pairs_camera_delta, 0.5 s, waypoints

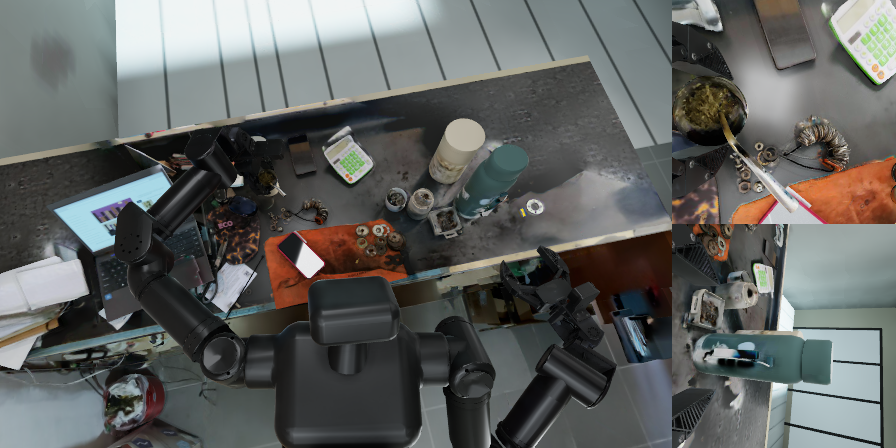R 467 69 1004, -35 -76 55, 93 -34 12, 103. L -211 -130 1209, 26 35 90, -9 94 -33, 69. Camera 1186, -1 -32 -95

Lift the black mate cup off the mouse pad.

L: position x=+172 y=+43 z=-89 rotation rx=+0.6 ry=+7.1 rz=+16.0 grip=-41
